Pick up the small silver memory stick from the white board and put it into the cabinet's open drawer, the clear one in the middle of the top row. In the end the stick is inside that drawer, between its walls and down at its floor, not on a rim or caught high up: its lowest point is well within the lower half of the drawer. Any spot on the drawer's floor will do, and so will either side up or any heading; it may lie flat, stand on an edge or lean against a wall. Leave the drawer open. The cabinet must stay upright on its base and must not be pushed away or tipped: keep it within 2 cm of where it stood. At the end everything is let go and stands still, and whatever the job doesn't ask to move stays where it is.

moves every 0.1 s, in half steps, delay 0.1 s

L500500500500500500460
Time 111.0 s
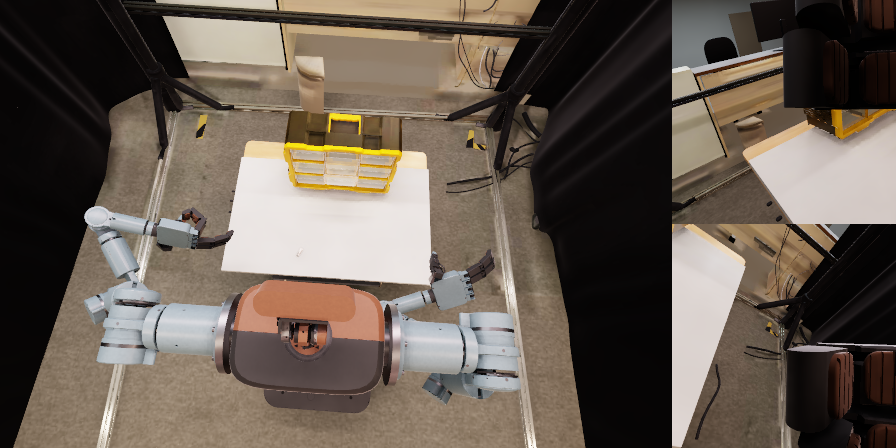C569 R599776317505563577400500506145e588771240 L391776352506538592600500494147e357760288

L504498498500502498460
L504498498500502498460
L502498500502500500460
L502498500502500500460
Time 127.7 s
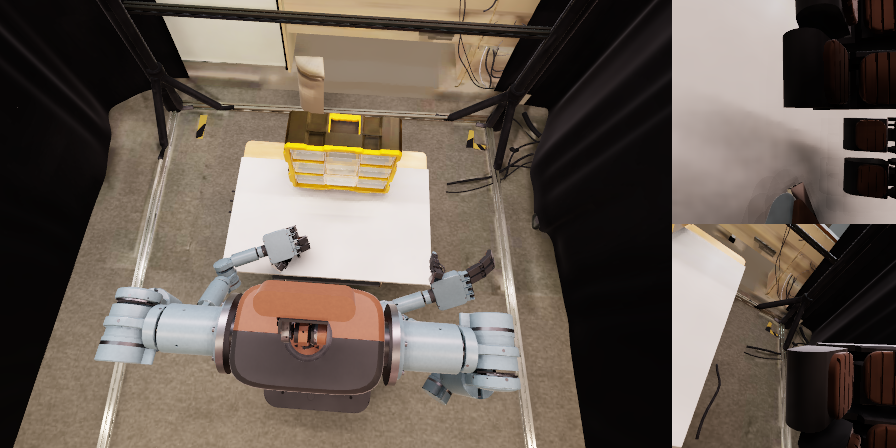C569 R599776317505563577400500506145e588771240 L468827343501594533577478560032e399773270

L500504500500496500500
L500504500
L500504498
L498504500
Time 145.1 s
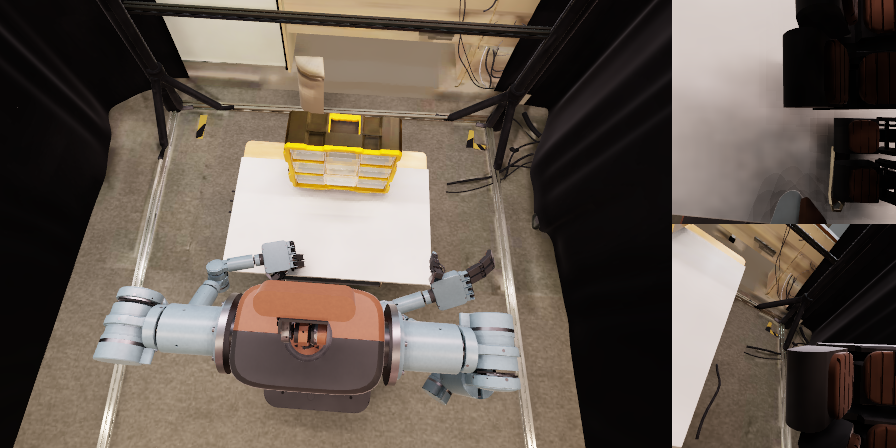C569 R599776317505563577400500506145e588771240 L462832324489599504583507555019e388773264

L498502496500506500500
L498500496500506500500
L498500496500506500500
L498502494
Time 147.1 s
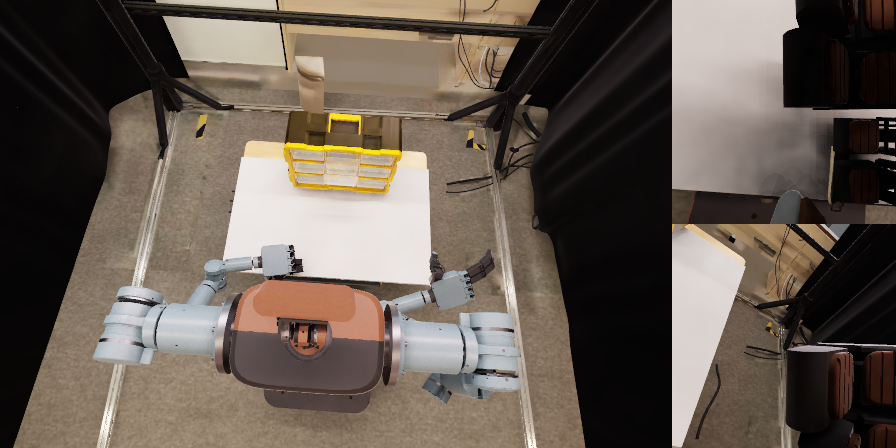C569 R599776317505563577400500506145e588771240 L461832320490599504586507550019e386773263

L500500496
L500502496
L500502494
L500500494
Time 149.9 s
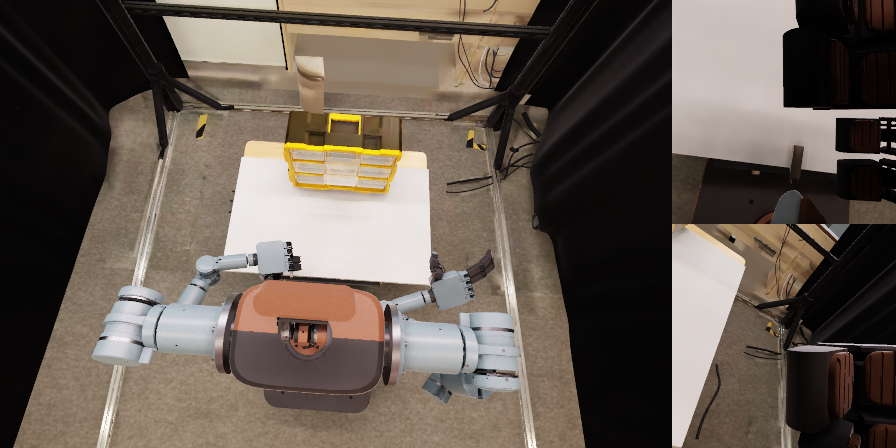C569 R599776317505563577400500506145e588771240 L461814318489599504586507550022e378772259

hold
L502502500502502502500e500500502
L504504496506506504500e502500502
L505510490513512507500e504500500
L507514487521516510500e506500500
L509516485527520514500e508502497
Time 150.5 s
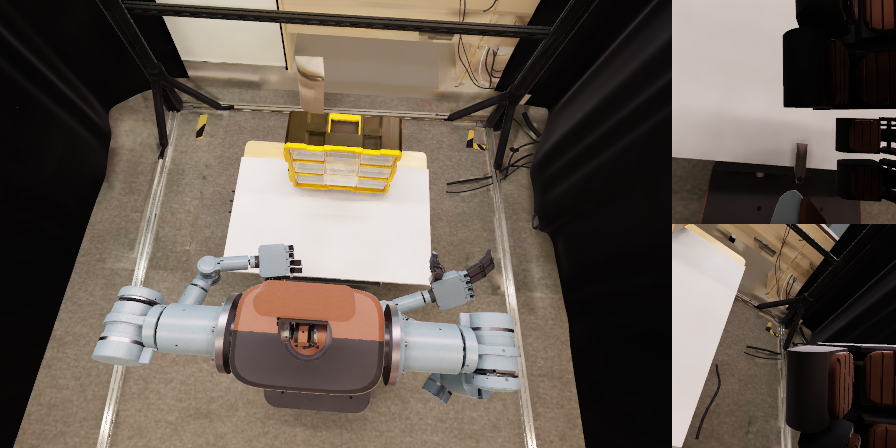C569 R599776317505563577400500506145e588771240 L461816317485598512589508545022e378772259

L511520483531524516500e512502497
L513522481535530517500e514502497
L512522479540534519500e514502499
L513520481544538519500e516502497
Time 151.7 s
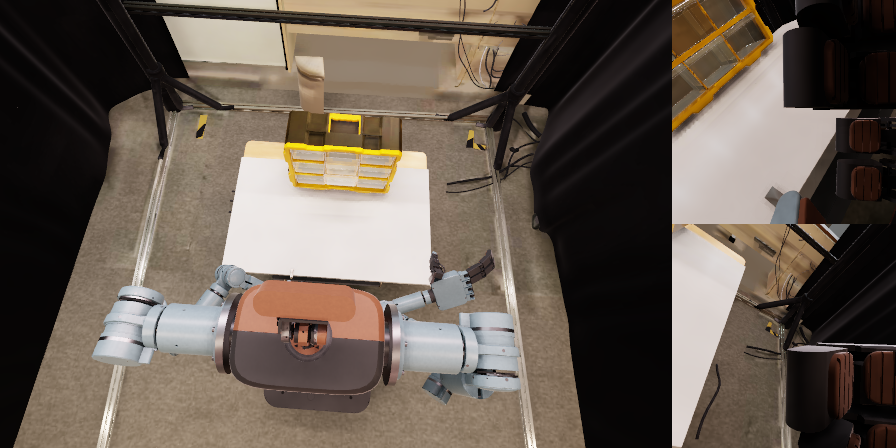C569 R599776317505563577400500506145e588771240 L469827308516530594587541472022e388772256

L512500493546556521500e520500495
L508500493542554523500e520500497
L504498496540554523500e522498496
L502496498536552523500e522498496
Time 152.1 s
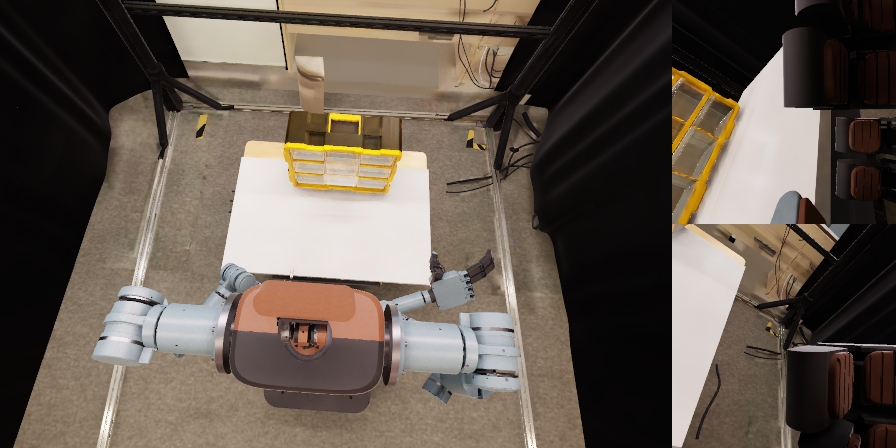C569 R599776317505563577400500506145e588771240 L470827306553505585562566457022e393772255

L498496498532548526500e520498497
L494494500530546526500e518498497
L490494503528542524500e516498497
L488494505524538522500e516498497
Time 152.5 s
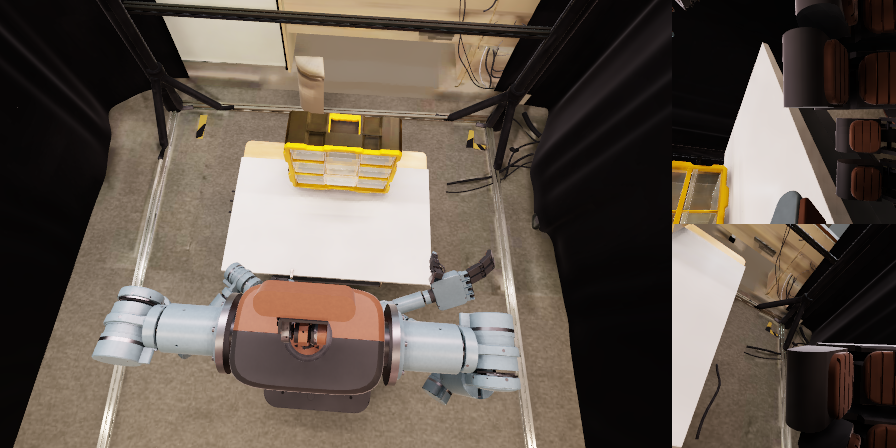C569 R599776317505563577400500506145e588771240 L469827306580500560531585458022e397772254

L486494505520534523500e516498499
L484494505516530523500e516498499
L484492507514524521500e514498499
L484492507511520517500e510498497
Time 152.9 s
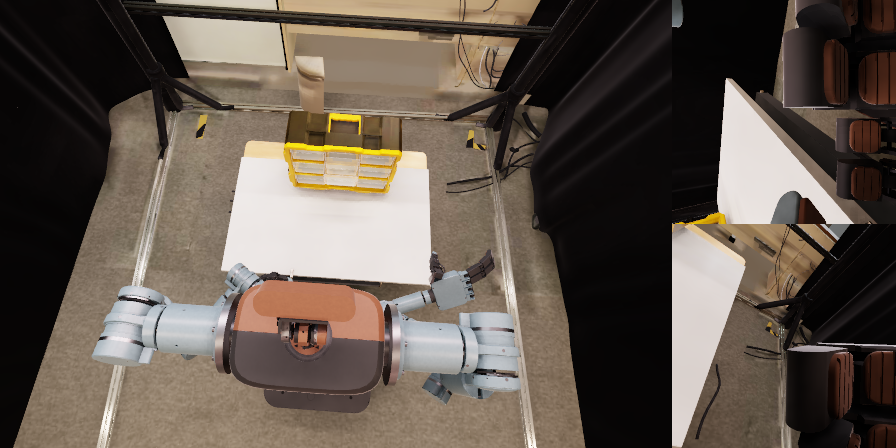C569 R599776317505563577400500506145e588771240 L466826307592509538505594465022e400772254

L486494507509518515500e508498497
L488494505507514512500e506498500
L492494505507508508500e502500498
L494496502504504506500e502500500
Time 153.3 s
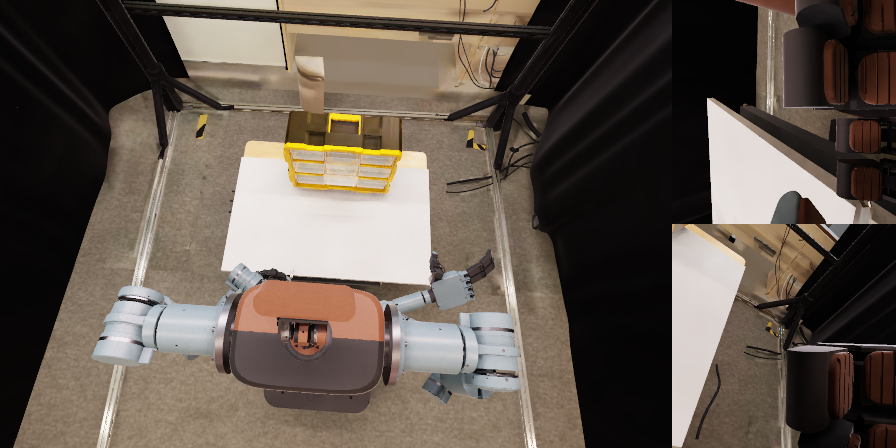C569 R599776317505563577400500506145e588771240 L463824308595517527492595472022e402771254

Le502500500
hold
hold
hold
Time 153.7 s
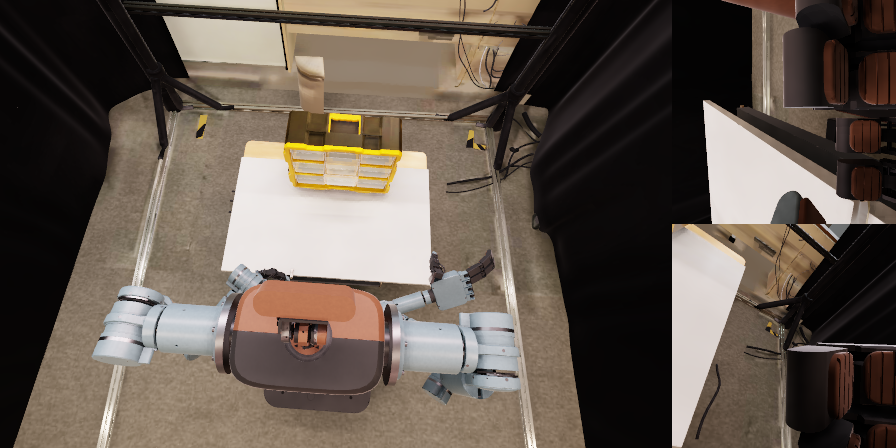C569 R599776317505563577400500506145e588771240 L463824308595518526489596473022e402771253

hold
L500508500
L502514498
L502516496
L500514498
L500514498
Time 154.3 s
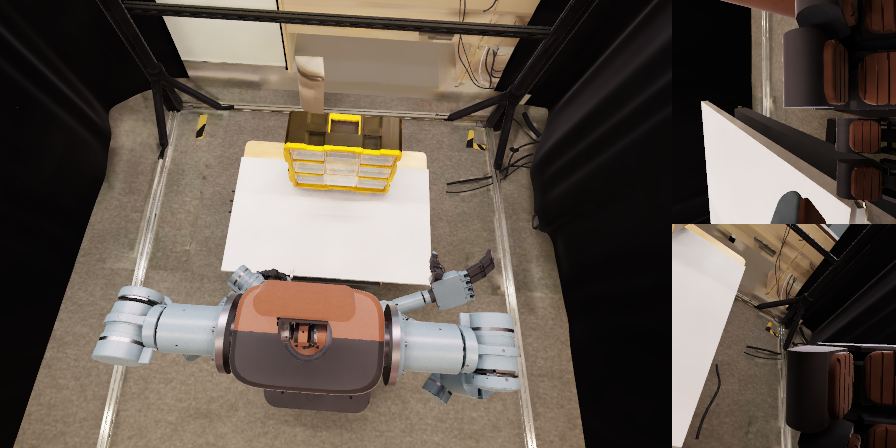C569 R599776317505563577400500506145e588771240 L463826308595518526490596473022e402771253

L500512498
L500510498
L500508500
L502508500
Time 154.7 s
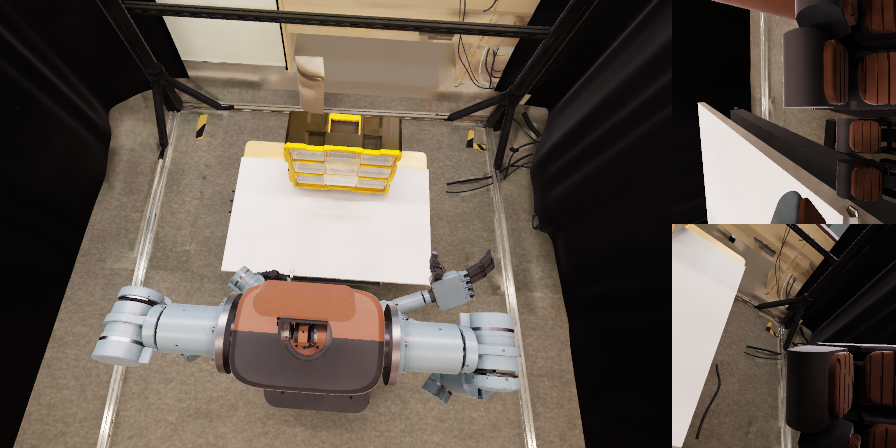C569 R599776317505563577400500506145e588771240 L463829307595518526489596473022e401771253

L502508500
L500508500
L500506500
L500506500
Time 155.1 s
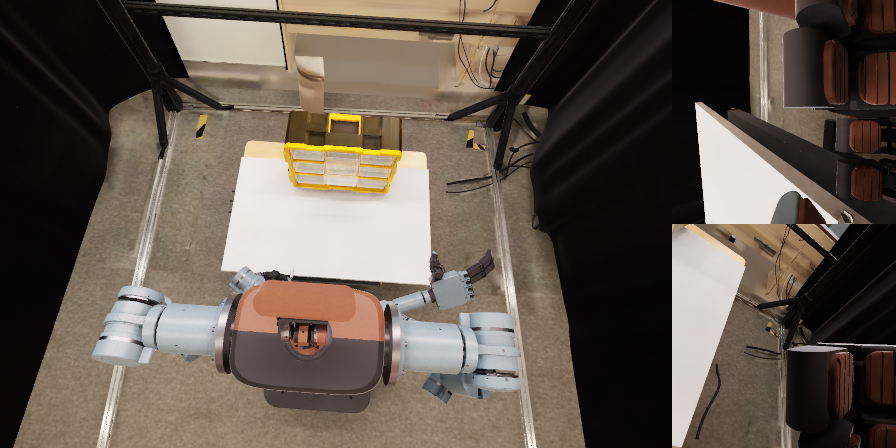C569 R599776317505563577400500506145e588771240 L464830307595518526489596473022e401771253

L500506500
L500504500
L502504500
L502506500
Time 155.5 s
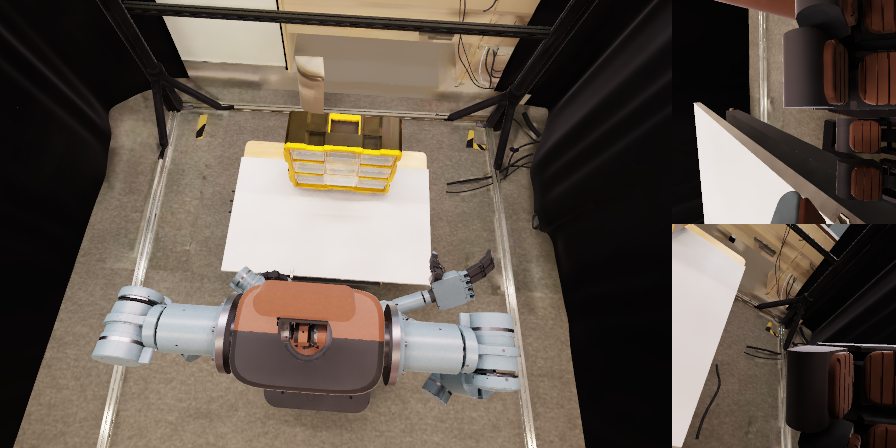C569 R599776317505563577400500506145e588771240 L464831307595518526489596473022e401771253

L500504500
L500504500
L500506500
L500506500
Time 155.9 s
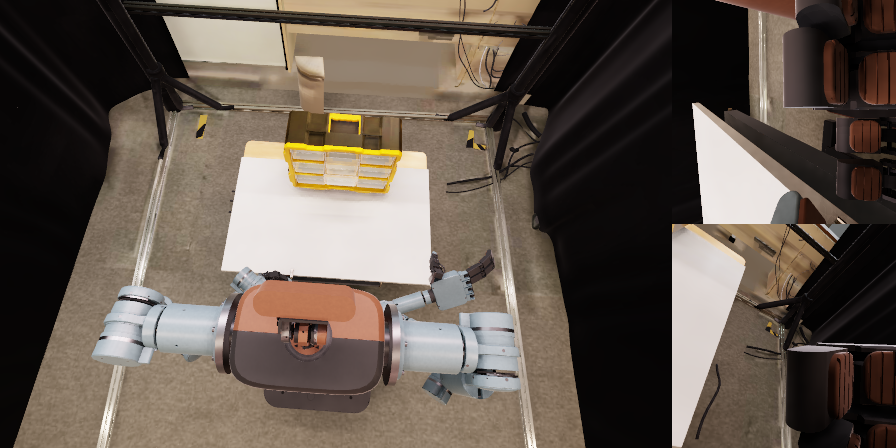C569 R599776317505563577400500506145e588771240 L464832307595518526489596473022e402771253

L500504500
L500504500
hold
hold
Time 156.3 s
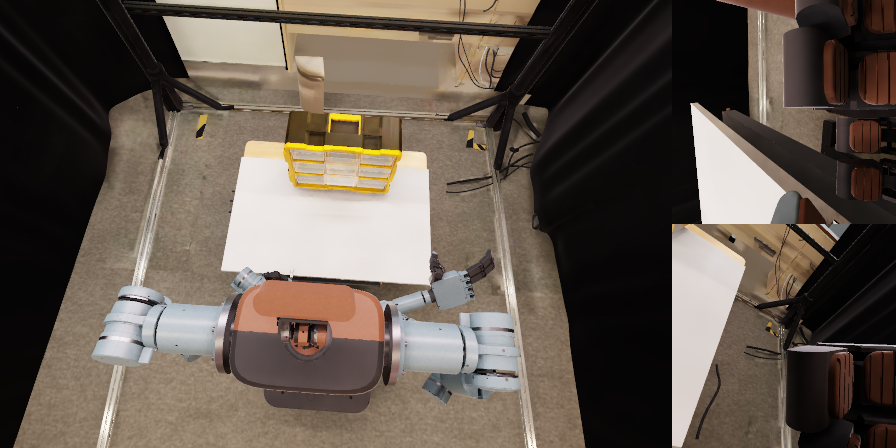C569 R599776317505563577400500506145e588771240 L464833307595518526489596473022e402771253

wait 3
L502502502
L502502504
L502502504
L502504504
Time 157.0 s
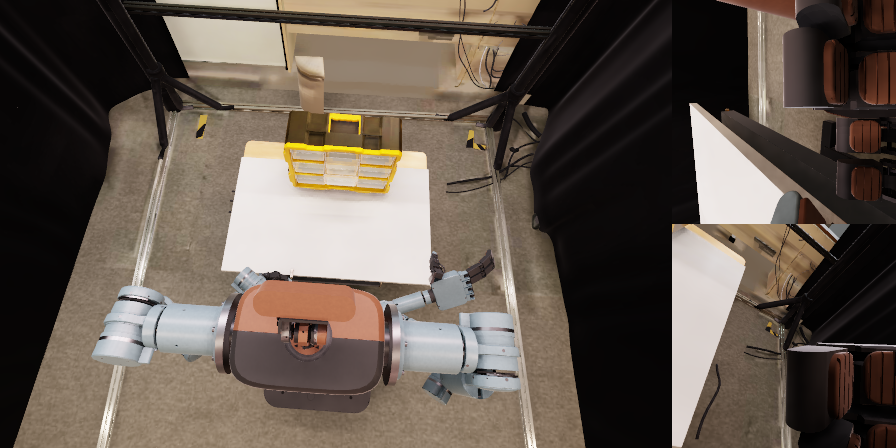C569 R599776317505563577400500506145e588771240 L464834307595518526489596473022e402771253

L502504502
L500502504
L500502504
L502502504
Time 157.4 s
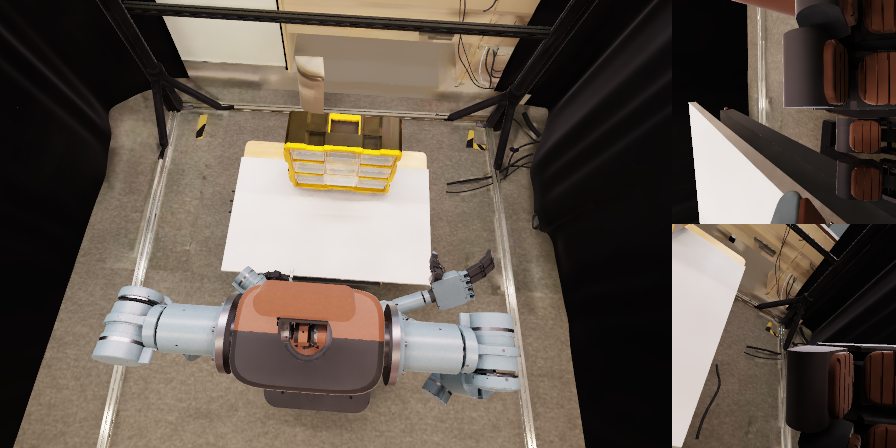C569 R599776317505563577400500506145e588771240 L464834308595518526489596473022e402771253

L502502504
L502502504
L502502504
L502502504
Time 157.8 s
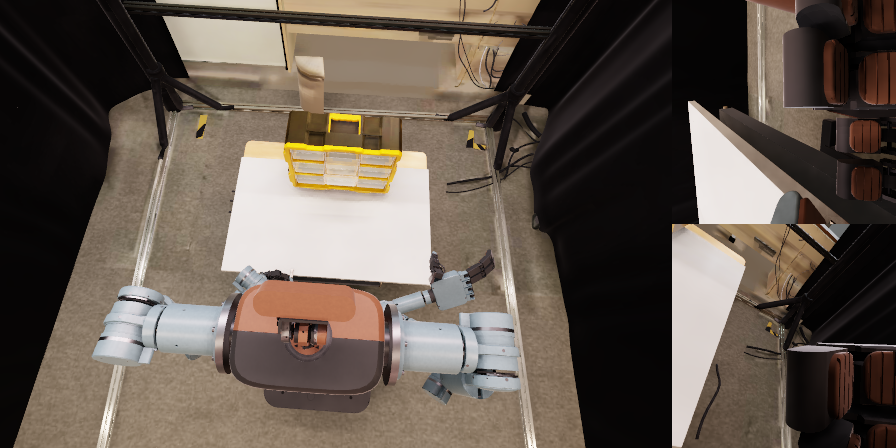C569 R599776317505563577400500506145e588771240 L465835309595518526489596473022e403771254

L500500504
L500500504
L502502506
L502502504
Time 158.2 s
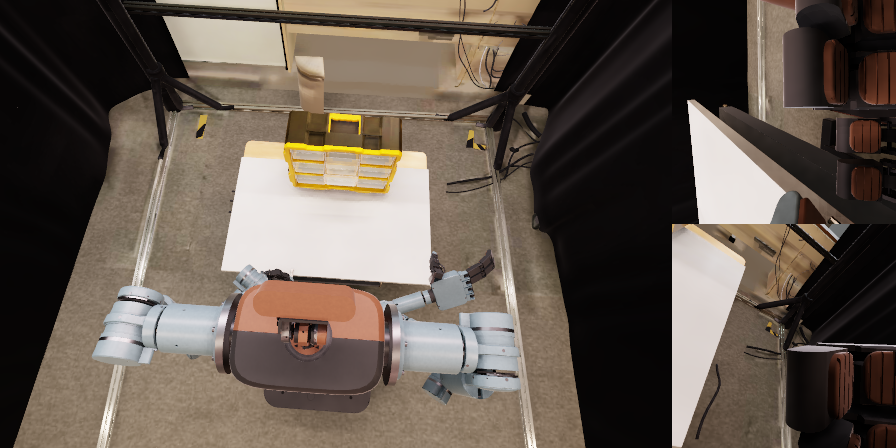C569 R599776317505563577400500506145e588771240 L465835310595518526489596473022e403771254

L500500504
L500500504
L500500504
L502500504
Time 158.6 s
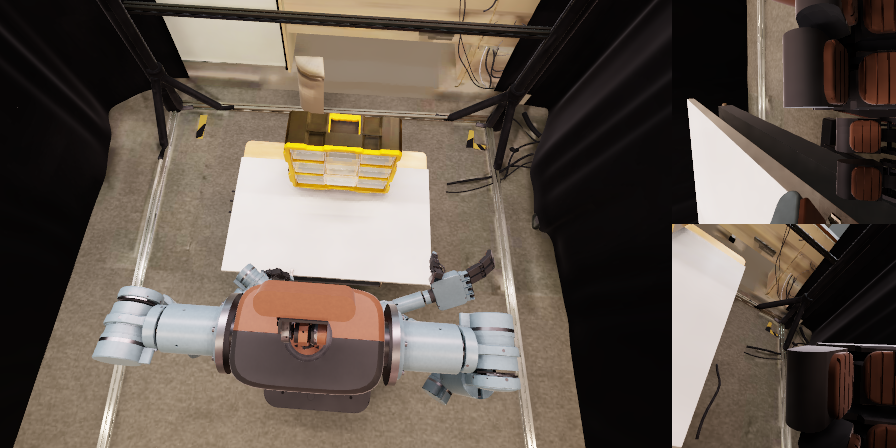C569 R599776317505563577400500506145e588771240 L465835310595518526489596473022e404771255

L502500506
L500500506
L500500506
hold
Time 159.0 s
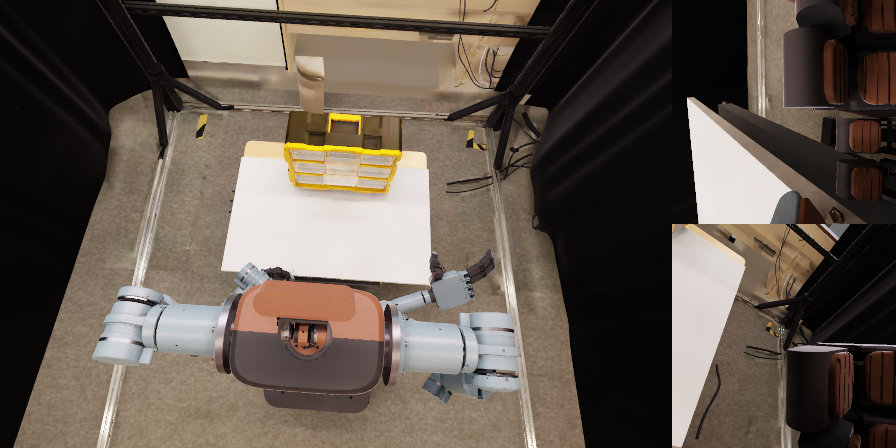C569 R599776317505563577400500506145e588771240 L465835312595518526489596473022e404771256

hold
L500500504
L500500506
L500500506
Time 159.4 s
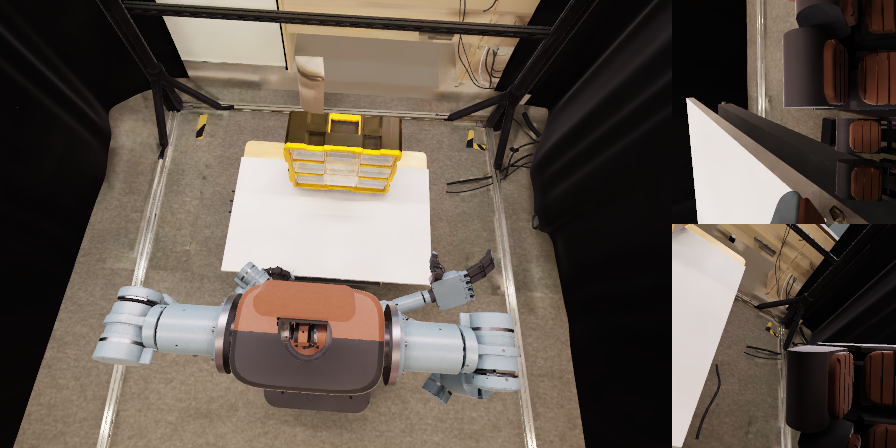C569 R599776317505563577400500506145e588771240 L466836312595518525489595472022e404771256

L500500500
L500500500
L500500500
L498500498
L498498496
hold
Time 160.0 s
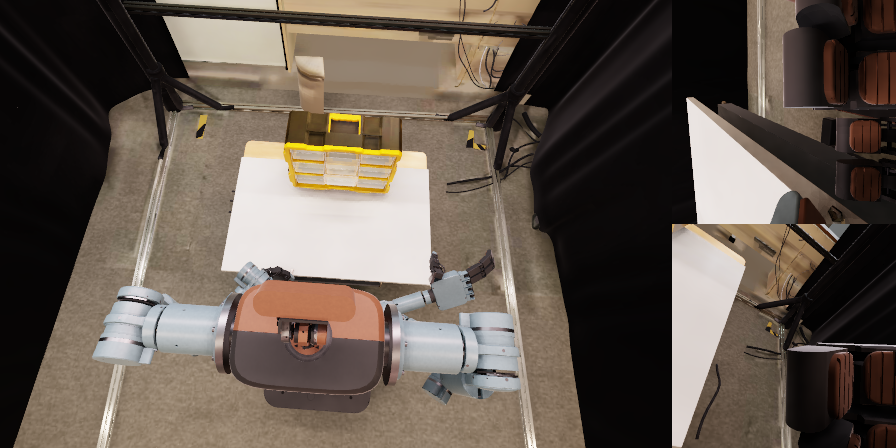C569 R599776317505563577400500506145e588771240 L465836312595518526489596472022e404771256

hold
hold
L500500500492500499500
L502498498484500497500
L502498498482498497500
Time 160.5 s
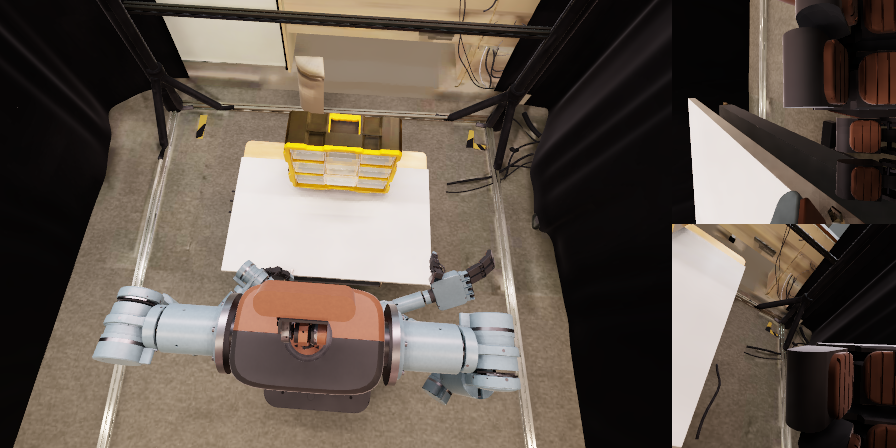C569 R599776317505563577400500506145e588771240 L465835311595518525490594469022e404771257

L500498498484498499500
L500498500478498498500
L502496500469498494500
L502496502471498494500
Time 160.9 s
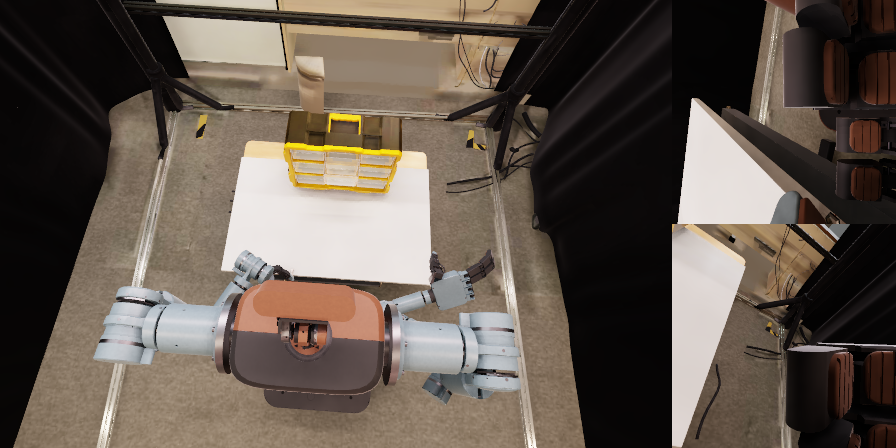C569 R599776317505563577400500506145e588771240 L465835310595521522492588453022e407771263

L502496504474498496500
L502498504486498499500
L502498504
hold
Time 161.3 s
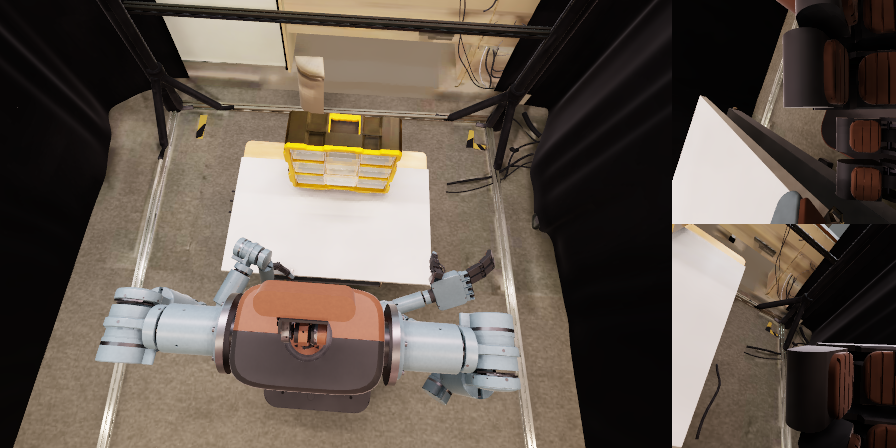C569 R599776317505563577400500506145e588771240 L466834311595522521495580441022e410770269

hold
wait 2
L502500502500500500506
L502502504500500500506
L502502504
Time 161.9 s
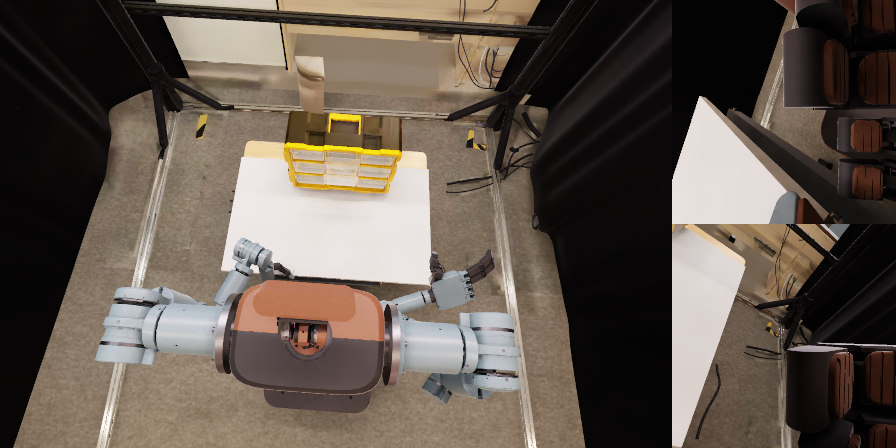C569 R599776317505563577400500506145e588771240 L466835311595522521495580441026e410770269

L500500504
L500500506
L500500506
hold
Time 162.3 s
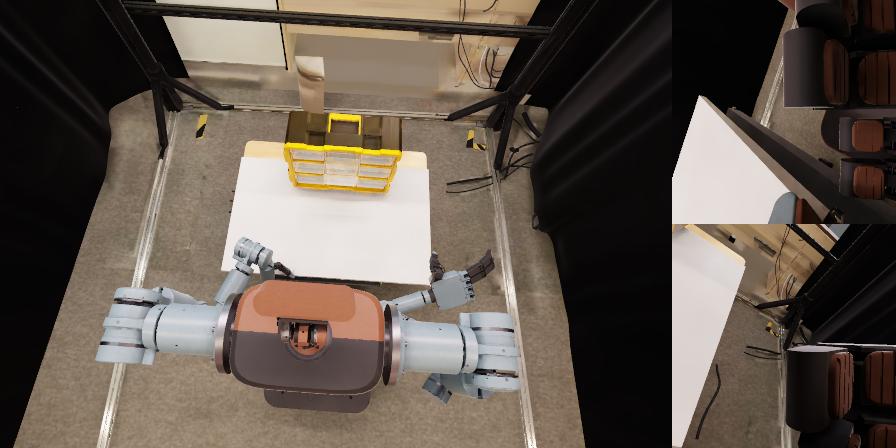C569 R599776317505563577400500506145e588771240 L466835312595522521494580441027e411770270

L500500504
L500502504
L500500504
L500500504
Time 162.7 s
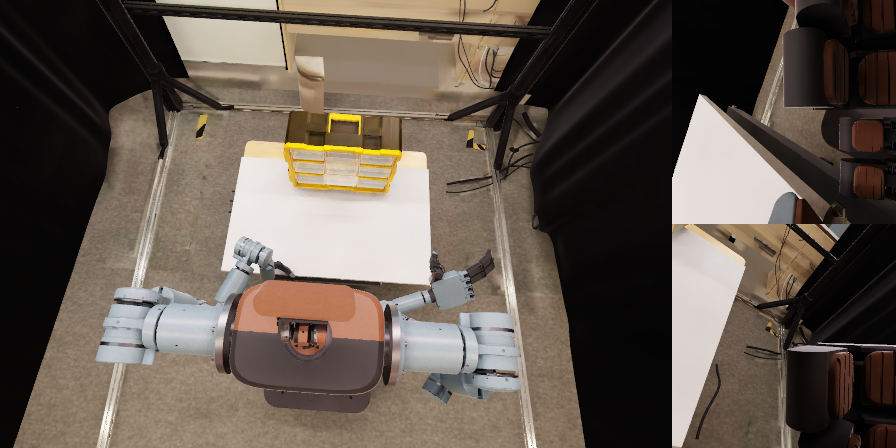C569 R599776317505563577400500506145e588771240 L466835312595522521494580441027e411770271

L502500506
L502500506
L500500506
L500500506
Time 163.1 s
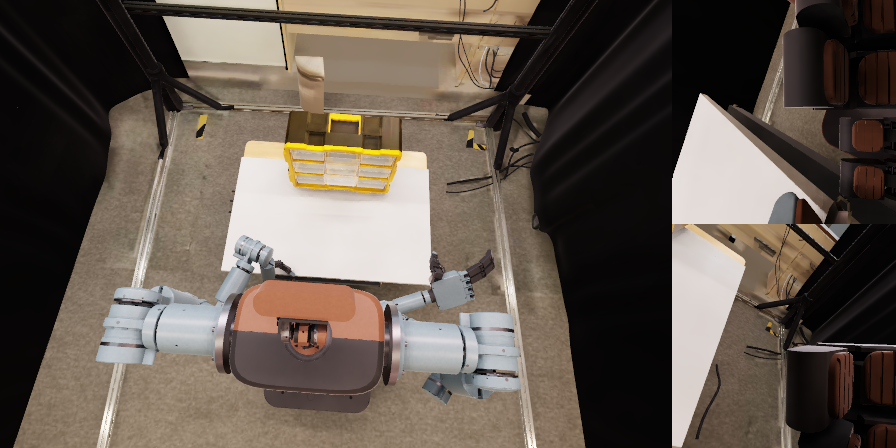C569 R599776317505563577400500506145e588771240 L466835313595522521494580441027e411770271

L500500506
hold
L500500504
hold
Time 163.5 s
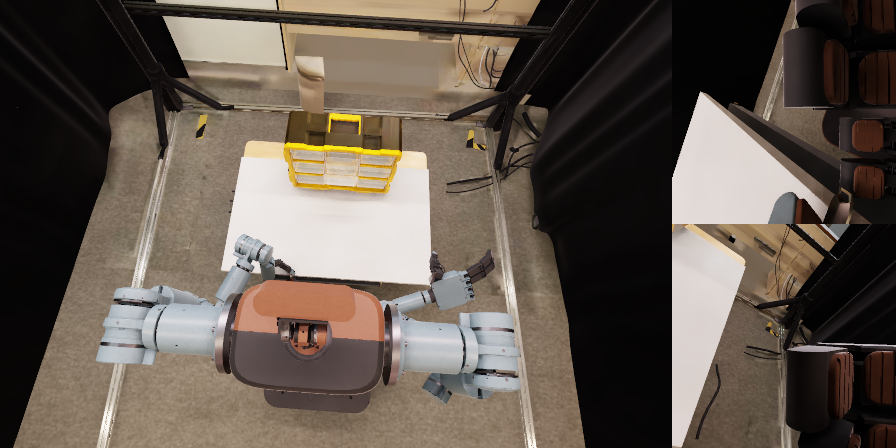C569 R599776317505563577400500506145e588771240 L466835314595522521494580441027e412770272

hold
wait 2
L498500500
L496500502
hold
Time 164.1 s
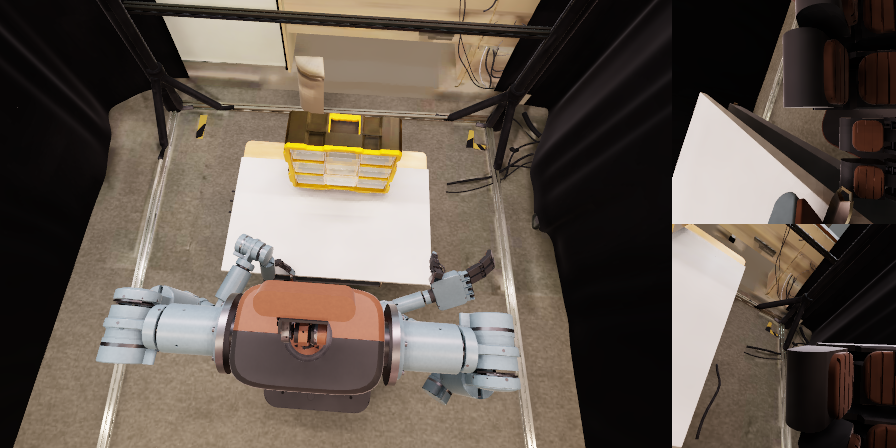C569 R599776317505563577400500506145e588771240 L466835314595522520494580441027e412770272

L496500502
L496500502
L496500502
L500500500
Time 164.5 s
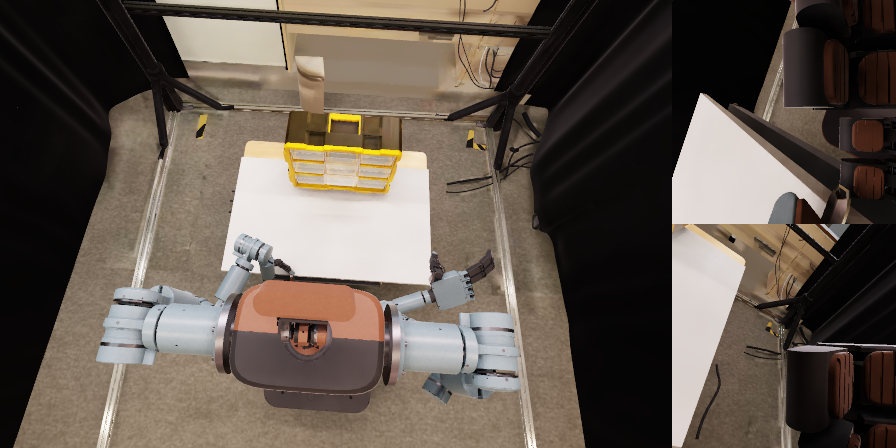C569 R599776317505563577400500506145e588771240 L466835315596522520494580440027e411770272

hold
L500500498
L500498496
hold
hold
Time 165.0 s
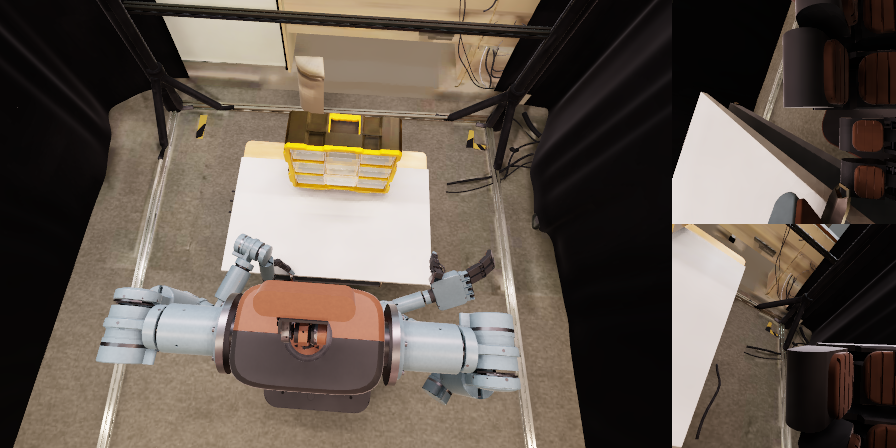C569 R599776317505563577400500506145e588771240 L466835315595522521495580441027e411770272

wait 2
L498502502500500500495
L496502502500500498495
L498500502500500498494
hold
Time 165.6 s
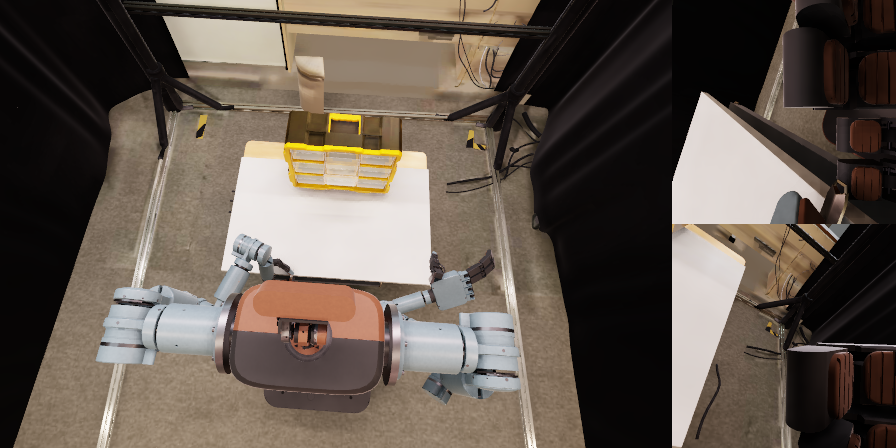C569 R599776317505563577400500506145e588771240 L465835315596521520495580441022e411770272

L500500500500500500493
L500498500500500500495
L502498500
L502496502
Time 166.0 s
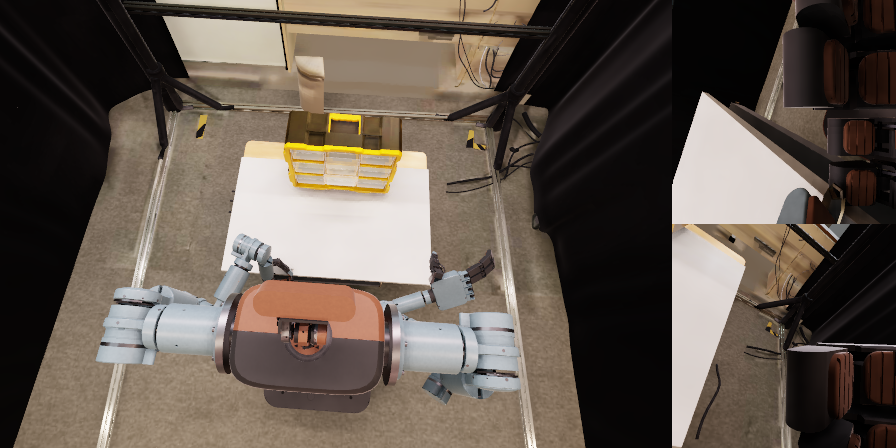C569 R599776317505563577400500506145e588771240 L465835315596521521495581441010e411770272

L500496500498500500489
L500496500500500500489
hold
hold
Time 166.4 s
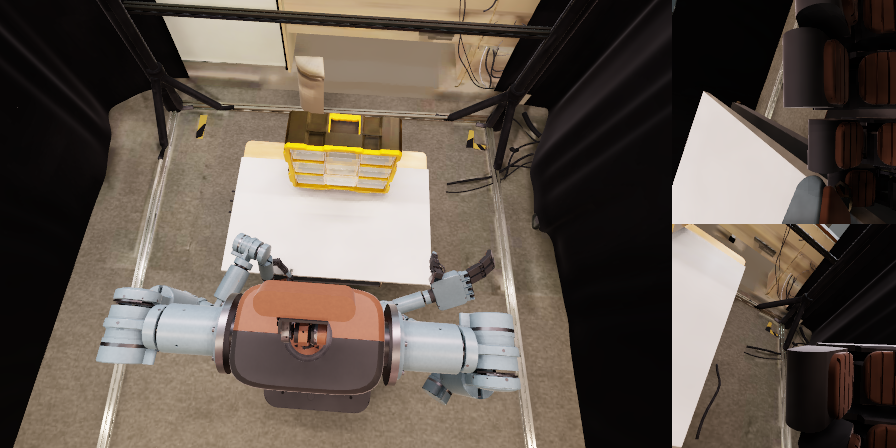C569 R599776317505563577400500506145e588771240 L465834315596521521495580441000e411770273

hold
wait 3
L500496500
L500492498
L500484498
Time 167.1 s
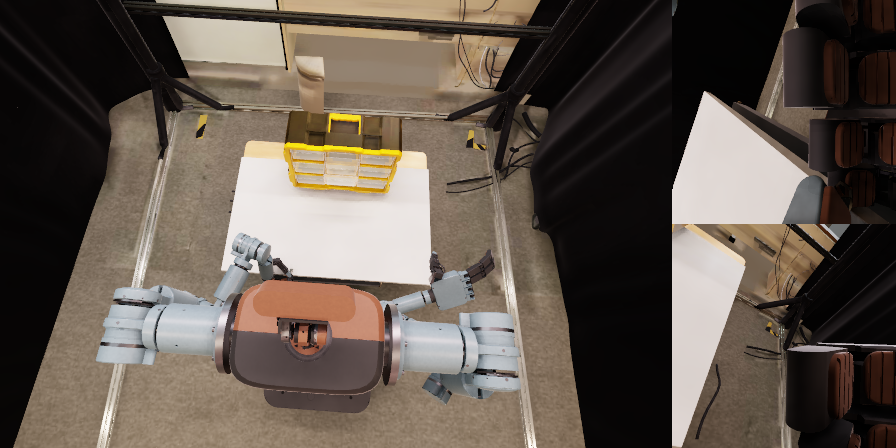C569 R599776317505563577400500506145e588771240 L465833315596521521495581441000e411770273

L500478500
L502466502
L502456502
L501446508
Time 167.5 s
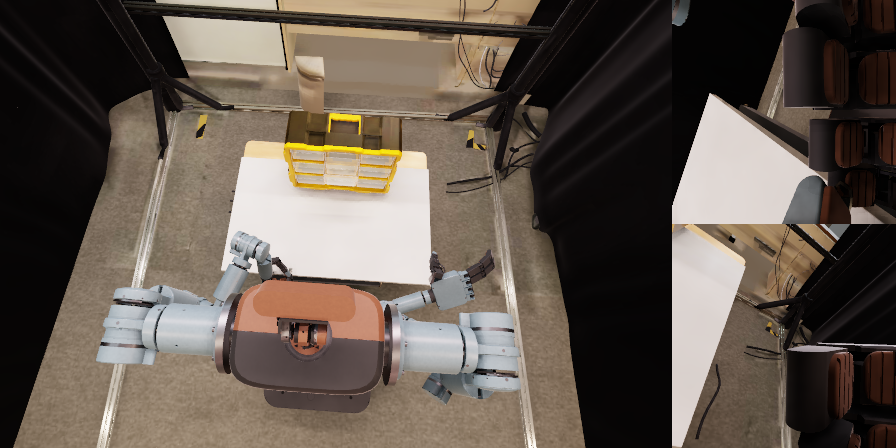C569 R599776317505563577400500506145e588771240 L465828315595521521495580440000e411770273

L501438514
L503462512
L502490506
hold
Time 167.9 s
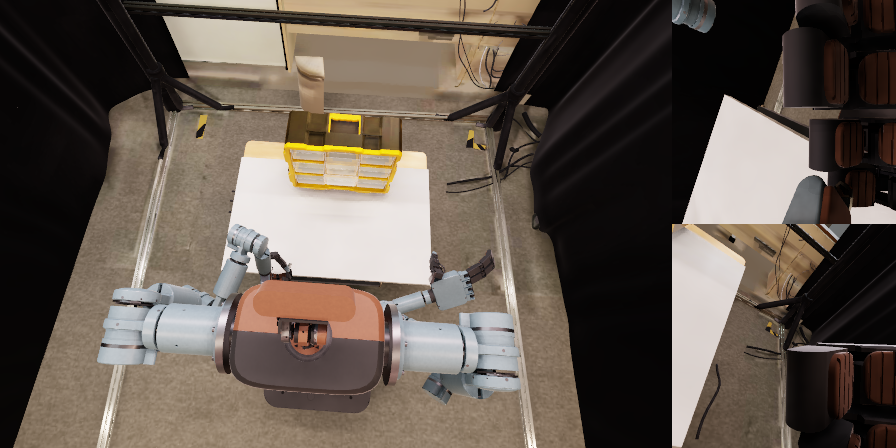C569 R599776317505563577400500506145e588771240 L466818317595521521495581441000e412769277

hold
L490492507492496501500
L481482515486492503500
L472468530480484503500
L467458537474478502500
